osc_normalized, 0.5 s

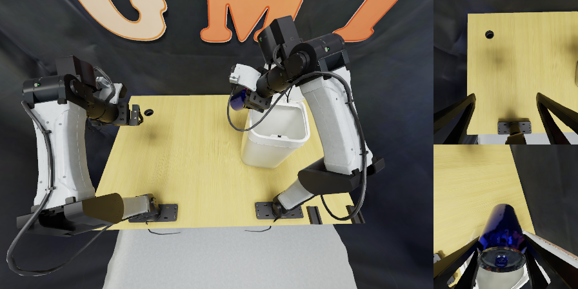R 307 -111 381, 49 25 -83, 85 -32 41, 64. L 277 315 313, 46 -1 -89, -1 -100 0, 98. Camera -74 6 738, 50 -2 -87, -2 -100 1

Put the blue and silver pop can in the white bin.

[-0.104, -0.398, 0.037, -0.054, -0.047, -0.048, -0.24, 0.000, 0.000, 0.000, 0.000, 0.000, 0.000, -1.00]
